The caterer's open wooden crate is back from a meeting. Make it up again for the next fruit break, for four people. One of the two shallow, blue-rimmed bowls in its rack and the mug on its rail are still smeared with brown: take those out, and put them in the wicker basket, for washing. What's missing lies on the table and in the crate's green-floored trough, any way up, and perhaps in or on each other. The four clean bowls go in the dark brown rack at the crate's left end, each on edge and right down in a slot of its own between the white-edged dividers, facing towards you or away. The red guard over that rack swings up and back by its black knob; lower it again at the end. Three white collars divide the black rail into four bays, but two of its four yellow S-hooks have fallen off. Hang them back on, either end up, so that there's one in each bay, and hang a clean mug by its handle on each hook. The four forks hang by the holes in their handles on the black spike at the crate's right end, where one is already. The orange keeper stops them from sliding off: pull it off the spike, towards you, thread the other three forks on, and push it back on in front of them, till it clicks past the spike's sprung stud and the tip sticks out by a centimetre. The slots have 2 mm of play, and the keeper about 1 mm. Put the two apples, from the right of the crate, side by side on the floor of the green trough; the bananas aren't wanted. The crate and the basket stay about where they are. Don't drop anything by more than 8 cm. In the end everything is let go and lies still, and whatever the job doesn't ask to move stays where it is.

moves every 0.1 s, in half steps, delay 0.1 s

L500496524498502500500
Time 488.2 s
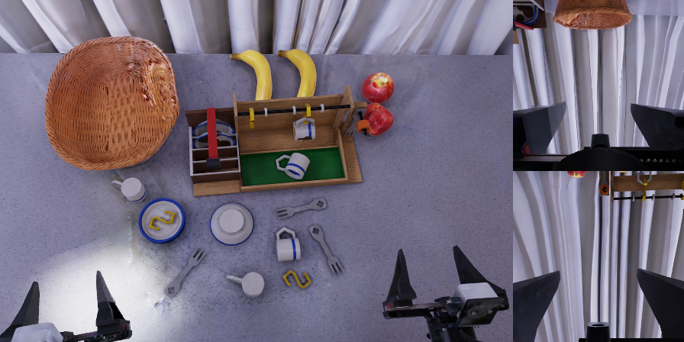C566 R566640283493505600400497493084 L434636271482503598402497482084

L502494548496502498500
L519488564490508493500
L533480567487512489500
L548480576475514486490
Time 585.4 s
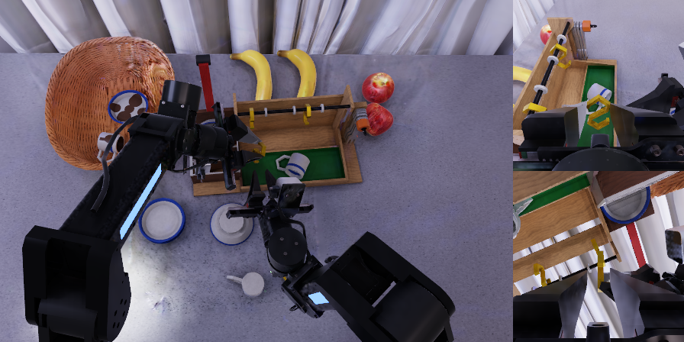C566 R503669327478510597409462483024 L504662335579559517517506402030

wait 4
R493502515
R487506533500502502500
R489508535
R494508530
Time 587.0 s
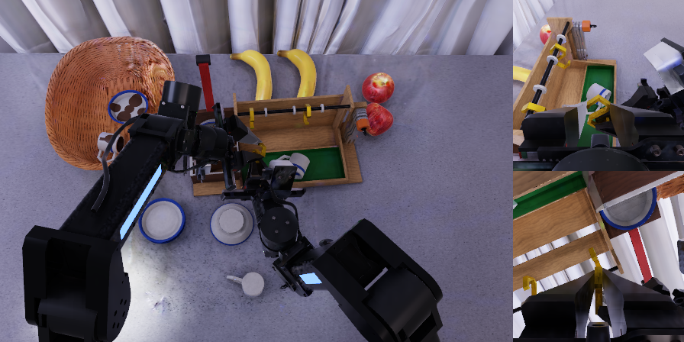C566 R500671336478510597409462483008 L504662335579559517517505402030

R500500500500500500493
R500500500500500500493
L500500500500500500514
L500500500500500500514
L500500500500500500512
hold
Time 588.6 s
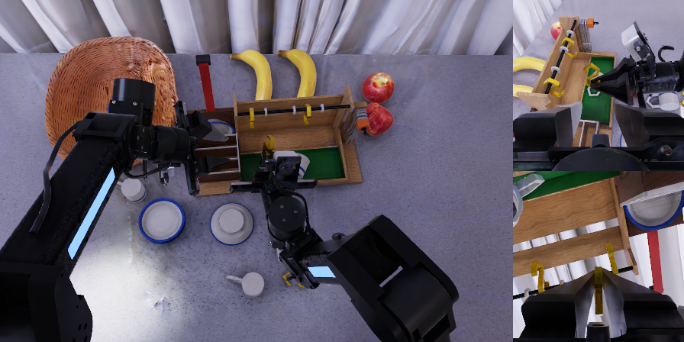C566 R510668342486514598402485488008 L484653326573564524523510403043

R536490555498506468493 L379496435519478534500
R510498531497502484493 L375496436517476537500
R499502510497500492493 L375498434515476537500
R496506500 L373498432513474537500
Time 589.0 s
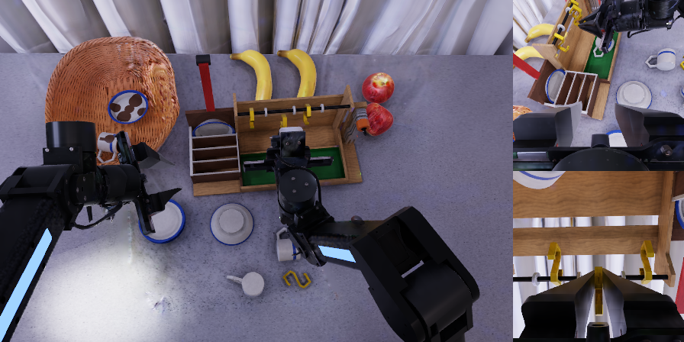C566 R515667349492516598400499492008 L460651313554574541534525409043

L373498430511472539500
L377496432509472539500
L383496435505472537500
L406498449502476530500
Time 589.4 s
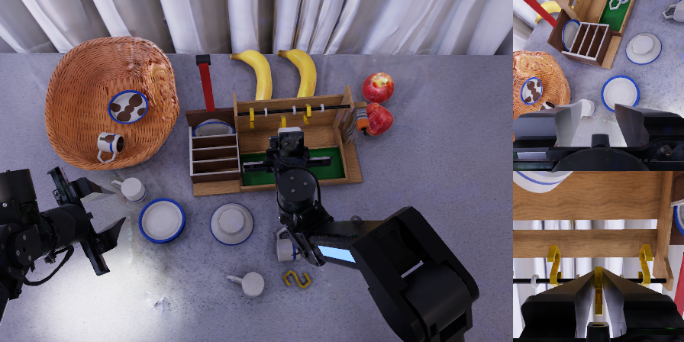C566 R514667349491517598400499491008 L437650299528580553544539419043

L429500460500482524500
L464500477499492514500
L485500491500498506500
L496502498
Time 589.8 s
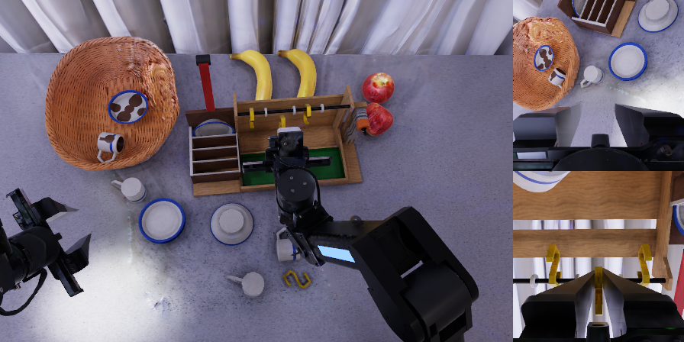C566 R514667349491517598400499491008 L429650295516582555546543423043

L496502498
hold
hold
hold
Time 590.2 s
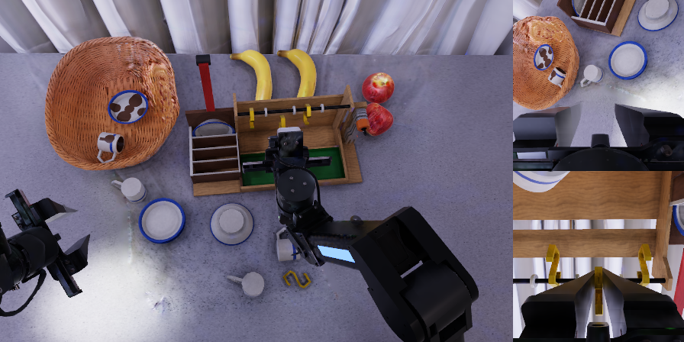C566 R514667349491517598400499491008 L428650295516582555546543422043

R499500514
R498500530
R502506532
R502512528
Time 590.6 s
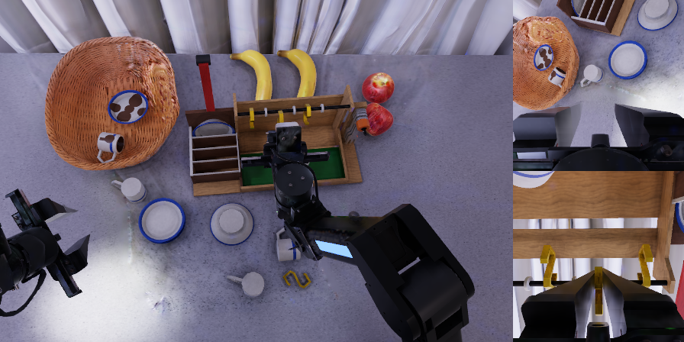C566 R514667353491516598400499491008 L428650294516582555546543422043

R500516522
R500514520
R503516514
R503518508
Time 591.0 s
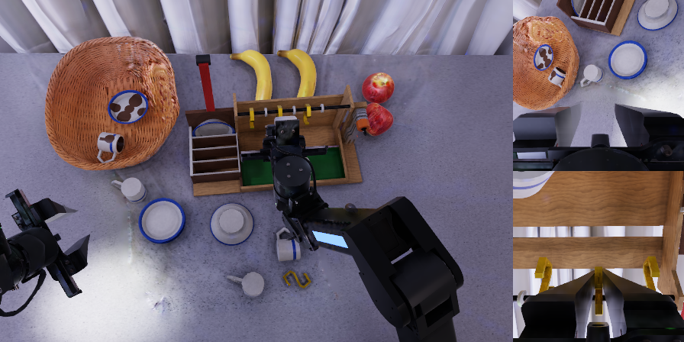C566 R513670357491517598400499491008 L428650294516582555546543422043

R502512504
hold
hold
hold
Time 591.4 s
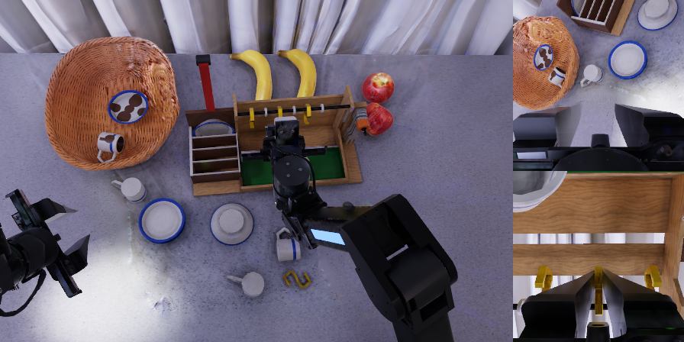C566 R513671357491517598400499491008 L428650294516582555546543422043

R502500500502498500514
R502500500500500500514
R502500500500500500511
hold
R502498478
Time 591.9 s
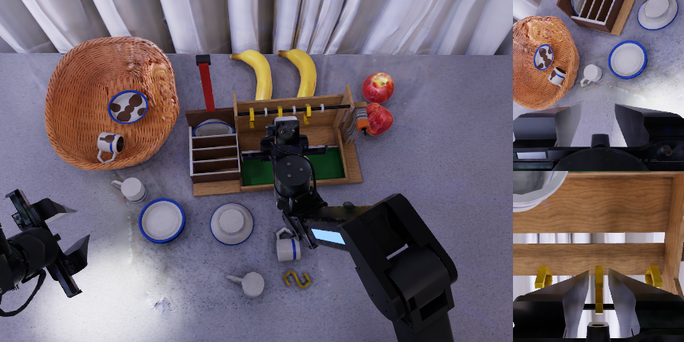C566 R513671357491516598400499491020 L428650294516582555546543422043

R505496456
R502486442498498500500
R503478438496498500500
R504486442480494496505
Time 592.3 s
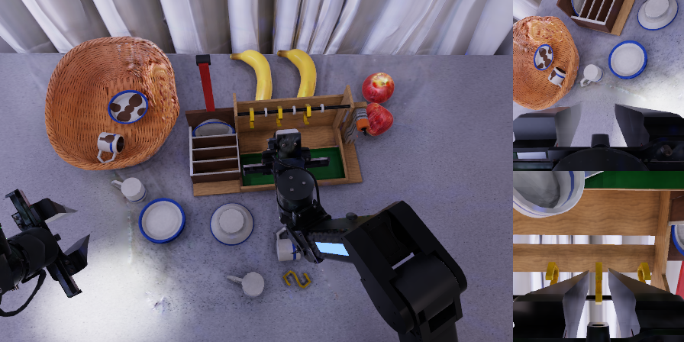C566 R514671347489520597401501489020 L428650294516582555546543422043

R504498446463490491505
R503512440443486488508
R503524430429484485505
R506530422421488484508
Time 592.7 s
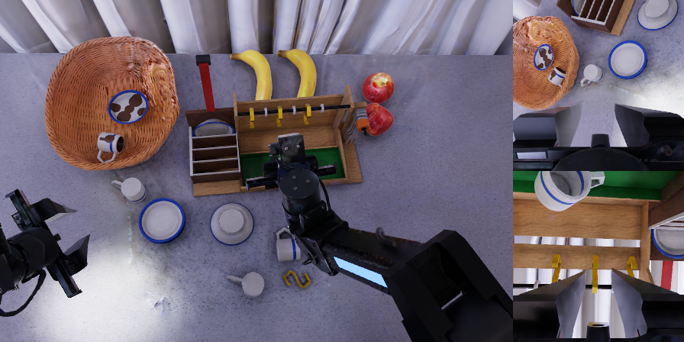C566 R515670337484548586402503480029 L428650294516582555546543422043

R508528418419490486506
R511526415417496486508
R513524413417498486505
R513520411417504486508
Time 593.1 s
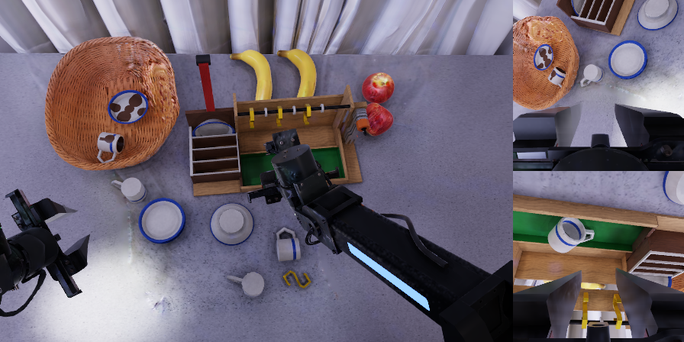C566 R515673324486584553403500475039 L428650294516582555546543422043

R515524409415506485506
R515520407413512485508
R515516407413514483506
R515514407419516482507
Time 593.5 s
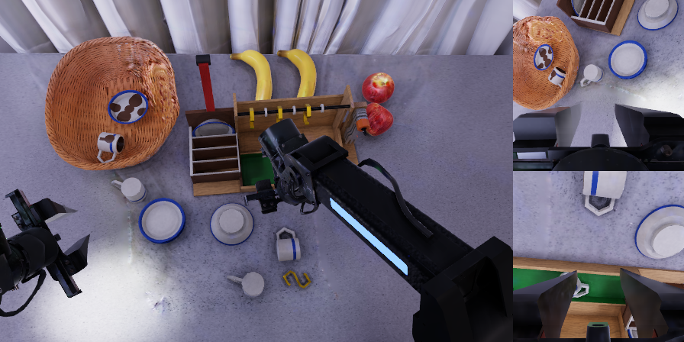C566 R516677310495600505402496480049 L428650294516582555546543422043

R515514409423518480505
R514520427445516486500
R512528443463510489500
R508518471482506495500
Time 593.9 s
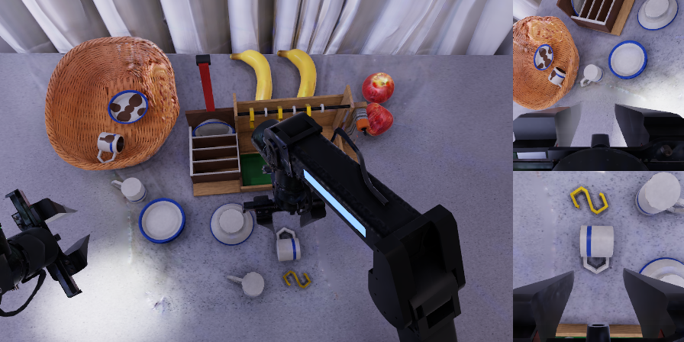C566 R517681297502595470401499489053 L428650294516582555546543422043

R505506484492502495500
R505496490
R505496492
R505496492
R505496492
R503496492
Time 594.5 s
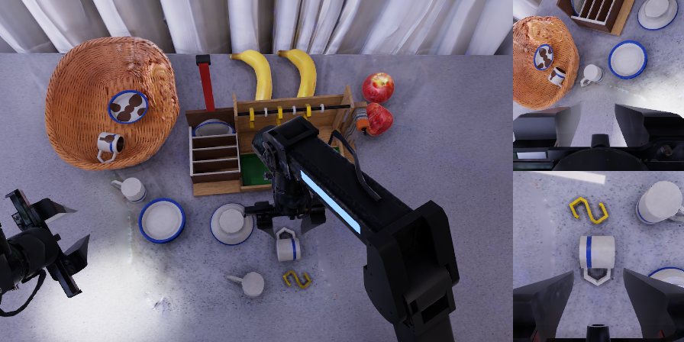C566 R518682296503594467400500490053 L428650294516582555546543422043

R502496496
hold
hold
hold
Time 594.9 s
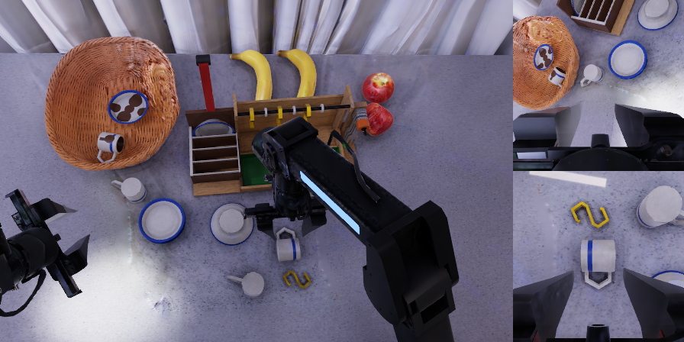C566 R518682295504594466400500490053 L428650294516582555546543422043

hold
R502516496
R503532490
R501536488
R499532492
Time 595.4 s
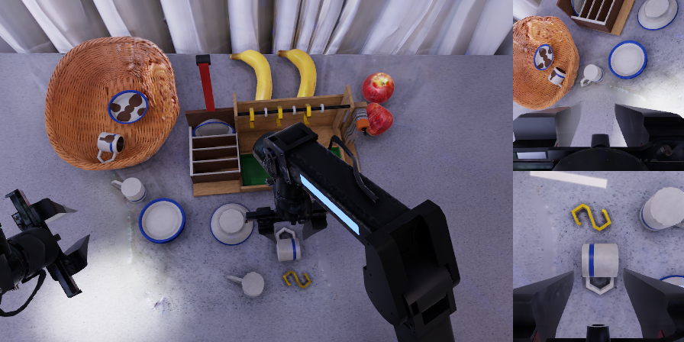C566 R519686293504594466400501491053 L428650294516582555546543422043

R496526494
R498524496
R498516498
R498508500
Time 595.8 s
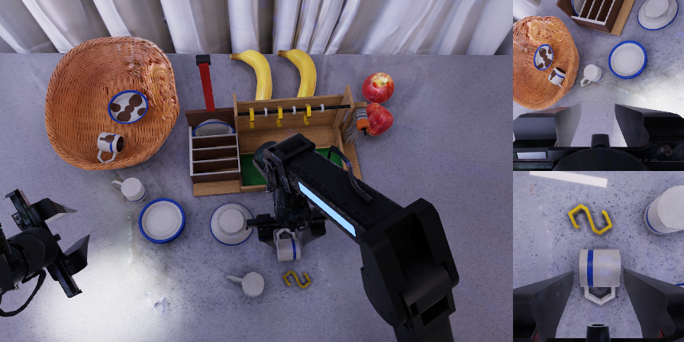C566 R519690292504594466400501491053 L428650294516582555546543422043

R498504500500500500460
R498504498500500500460
R498504498500500500460
R498504498500500500460
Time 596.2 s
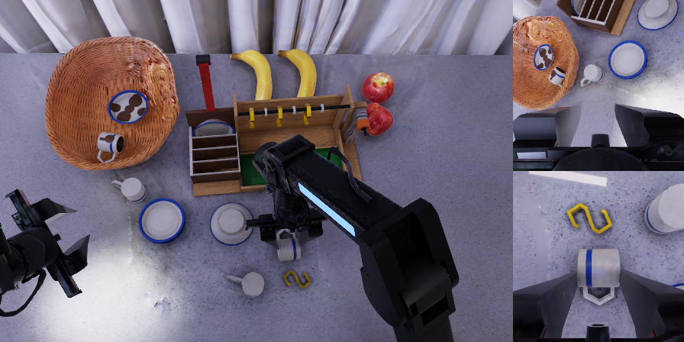C566 R519690292504594467400501491044 L428650294516582555546543422043

R498504500500500502460
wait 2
R500478500
R500452500
R498430506508498505490
R495420516515494507490
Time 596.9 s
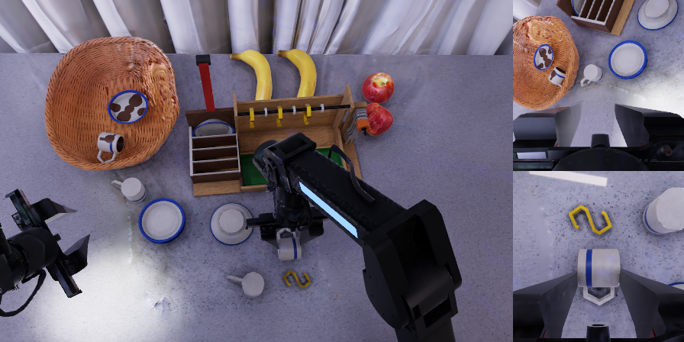C566 R518685293503595468400500491044 L428650294516582555546543422043

R487444539537488517490
R482468557552482522490
R474484578570480527490
R467486592580478528490
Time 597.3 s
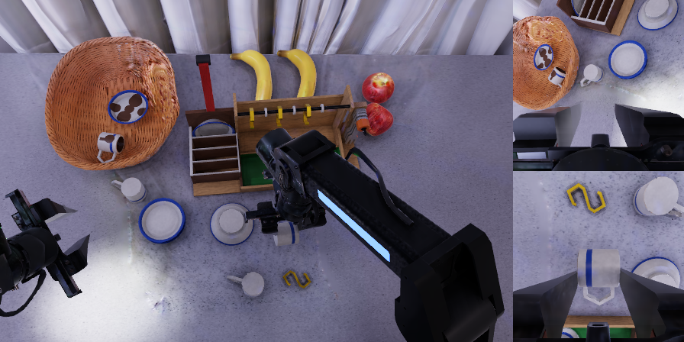C566 R516679300492600495402492481044 L428650294516582555546543422043

R464482602586480529490
R462476605588482527490
R462472605590486525490
R462466607592488525490
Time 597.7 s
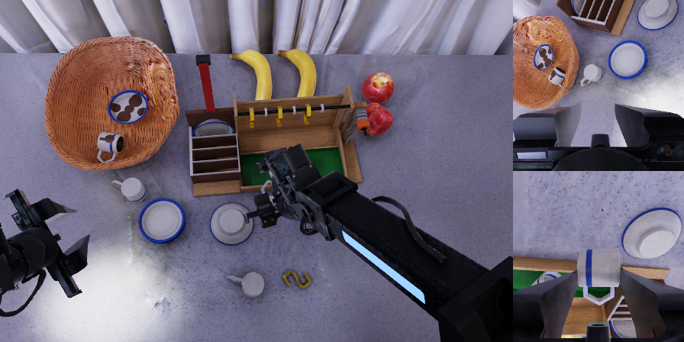C566 R511679315476588541407490465044 L428650294516582555546543422043

R462462607589492523490
R464458608587494523490
R473468594565498517490
R482474583543500511490
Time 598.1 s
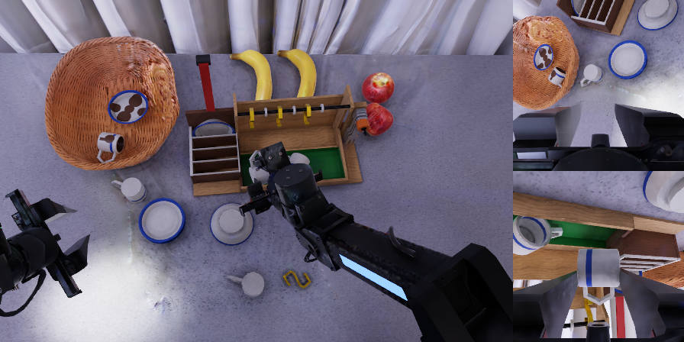C566 R505679331464558573410497457044 L428650294516582555546543422043

R492474556526502506490
R496474532516500503490
R497478516508500503490
R497480514506500502490
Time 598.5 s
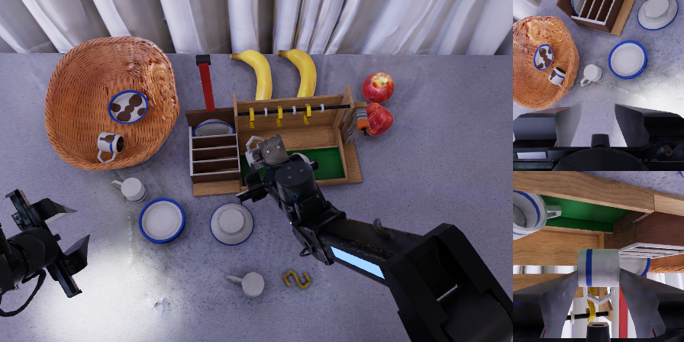C566 R504677337463552577409499458044 L428650294516582555546543422043

R499482512506500502490
R499484510506500502490
R499486508506500502490
R498488506
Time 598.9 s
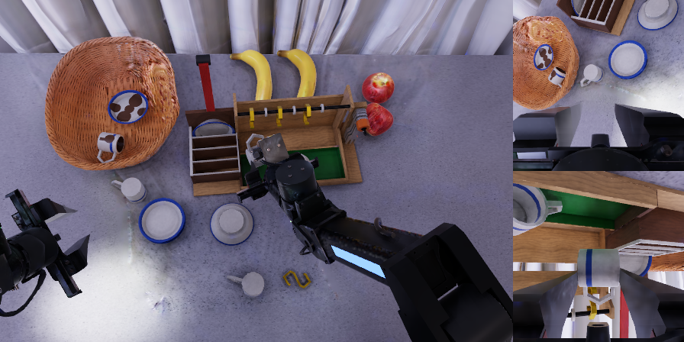C566 R504676338463550578409499458044 L428650294516582555546543422043

R498492504
R498496502
hold
hold
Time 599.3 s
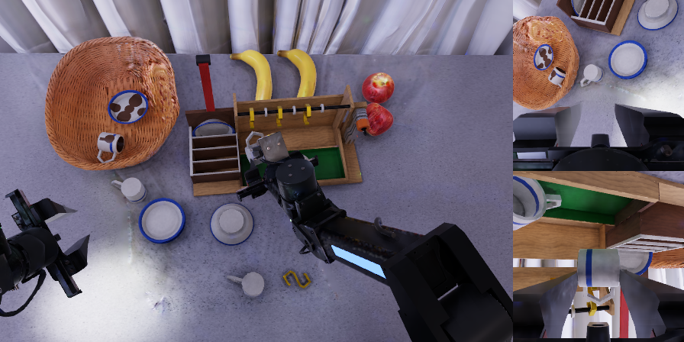C566 R504676338463549579409499458044 L428650294516582555546543422043

hold
R499502514
R496504530
R497512534
R500522526
R500526520498500500490
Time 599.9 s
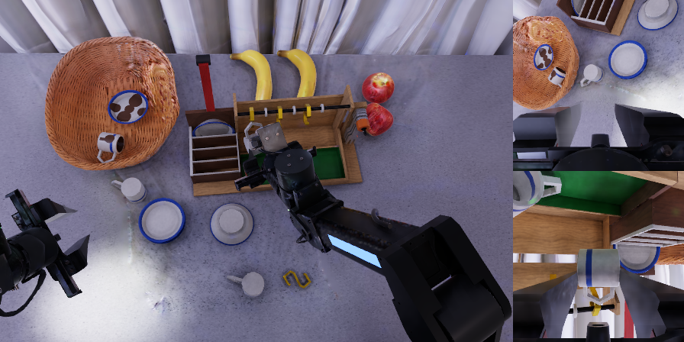C566 R503676344463548580409500458044 L428650294516582555546543422043

R499524518
R499522516508500505490
R497522514515498507490
R495518510521498510490
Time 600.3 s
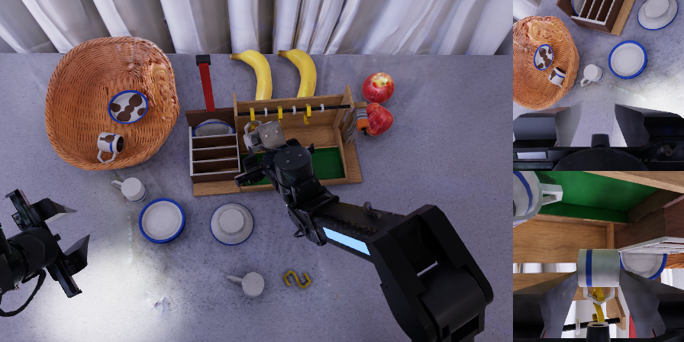C566 R502679348462543582409499458044 L428650294516582555546543422043

R495518508523500510490
R498510504515500507490
R498504500508500505490
hold
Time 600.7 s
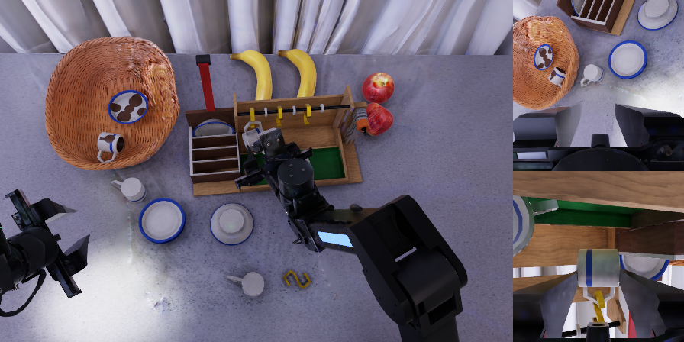C566 R502680349460532586409499458044 L428650294516582555546543422043

R500508496
R502512494
R502512494
R500510496
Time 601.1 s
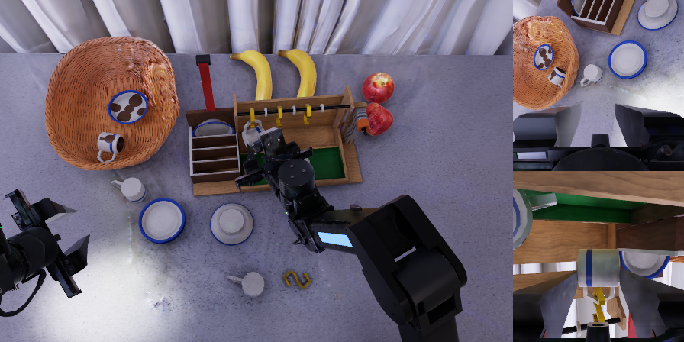C566 R502681349460532586409499458044 L428650294516582555546543422043

R500504498
hold
hold
hold
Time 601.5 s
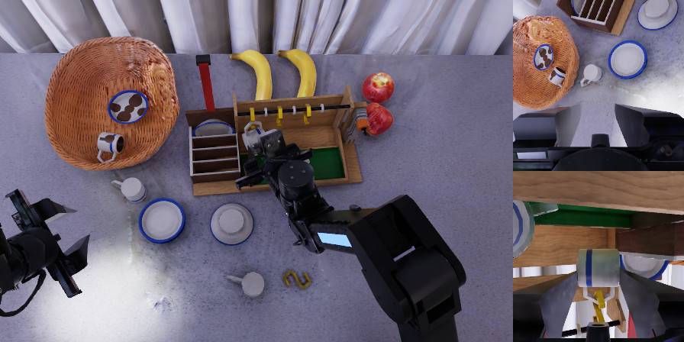C566 R502681349460532586409499458044 L428650294516582555546543422043

hold
R500500500500500500514
R500500500500500500510
R500500500500500500508
hold
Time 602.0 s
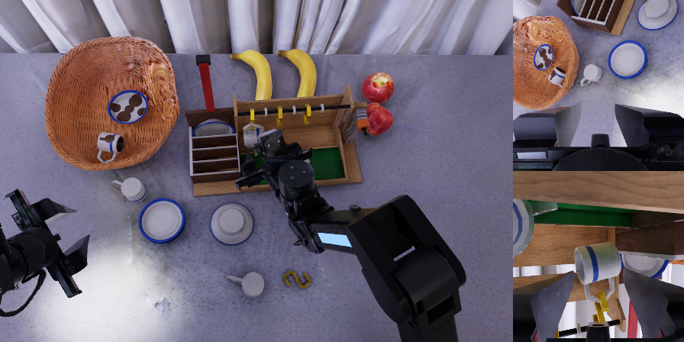C566 R502681349460532586409499458053 L428650294516582555546543422043

R510494479
R519488459
R528480448498496496500
R534476448498494494500
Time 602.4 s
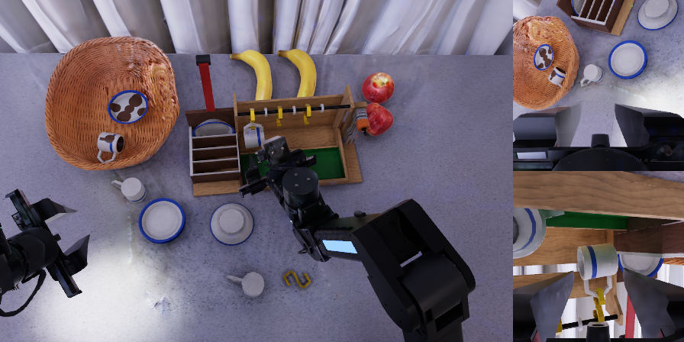C566 R505680342460534585410500457053 L428650294516582555546543422043

R548486454489484485500
R561498461482474479500
R573510461476466476500
R576520456472460476500
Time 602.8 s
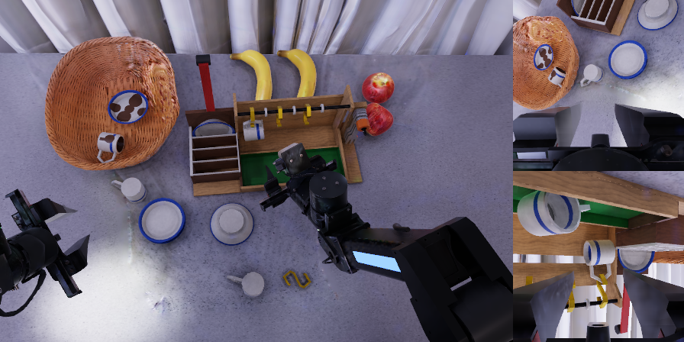C566 R516677335453545576416504446053 L428650294516582555546543422043

R574522455473456484500
R569522459475456490500
R562520477484454499500
R555518490492450505500
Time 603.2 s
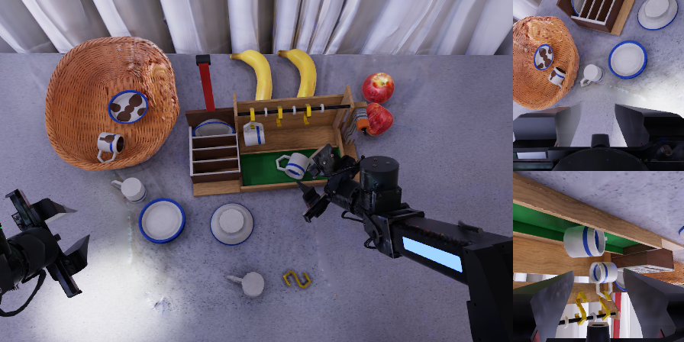C566 R530681330440558555432500427053 L428650294516582555546543422043

R537522511503452510500
R520526522509456513500
R490524521509468511500
R477522518505478508500
